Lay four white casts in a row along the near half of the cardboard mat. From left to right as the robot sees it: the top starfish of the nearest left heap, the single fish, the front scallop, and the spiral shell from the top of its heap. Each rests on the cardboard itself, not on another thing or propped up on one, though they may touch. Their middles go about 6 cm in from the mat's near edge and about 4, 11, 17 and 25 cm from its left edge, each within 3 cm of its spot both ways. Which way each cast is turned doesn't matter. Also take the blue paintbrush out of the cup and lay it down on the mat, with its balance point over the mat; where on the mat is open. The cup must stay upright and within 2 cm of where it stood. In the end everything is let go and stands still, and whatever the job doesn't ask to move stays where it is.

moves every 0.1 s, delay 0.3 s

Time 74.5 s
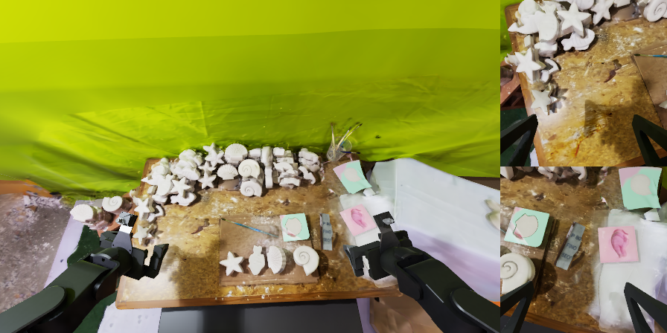C560 R573651275484583554596501527099e629576202 L437649276516582555596499473099e381568207

R498497500
R499497500
R499497500
hold
hold
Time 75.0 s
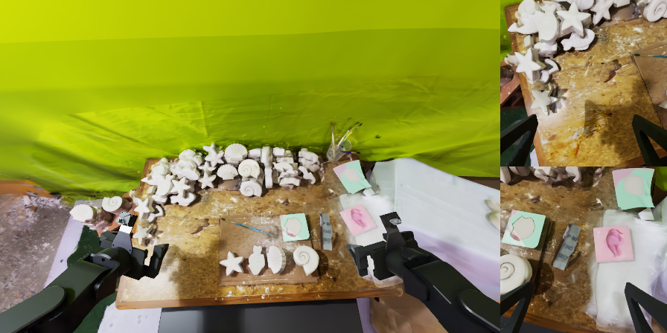C560 R575650275484582555597501526099e630574201 L437649276516582555596499473099e381568207

hold
hold
hold
hold
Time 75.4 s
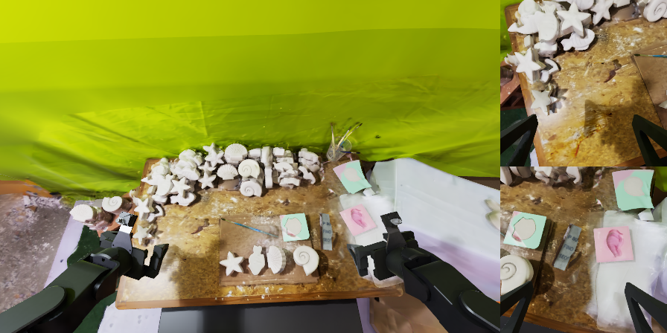C560 R575649275484582555597501526099e630574201 L437649276516582555596499473099e381568207

hold
hold
hold
hold
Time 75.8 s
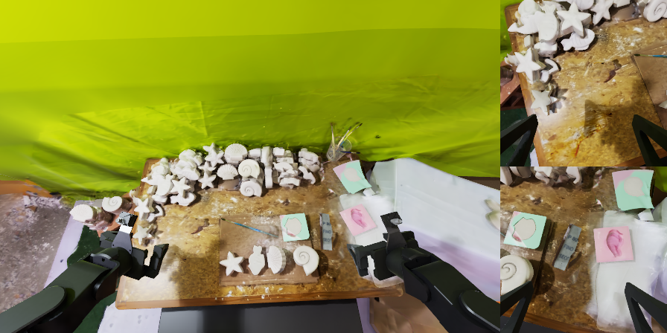C560 R575649275484582555597501526099e630574201 L437649276516582555596499473099e381568207

hold
hold
hold
hold
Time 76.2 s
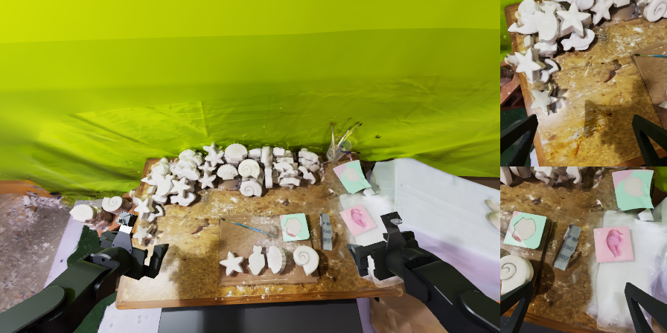C560 R575649275484582555597501526099e630574201 L437649276516582555596499473099e381568207

hold
hold
hold
hold
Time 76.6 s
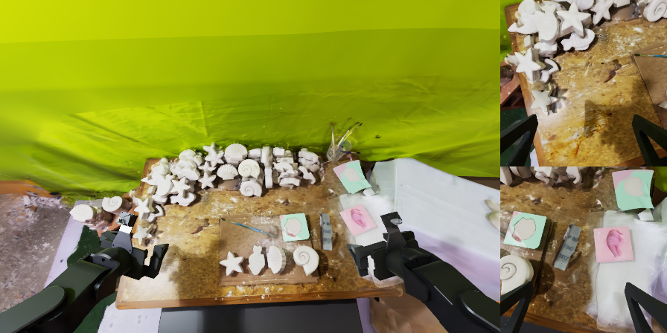C560 R575649275484582555597501526099e630574201 L437649276516582555596499473099e381568207

done
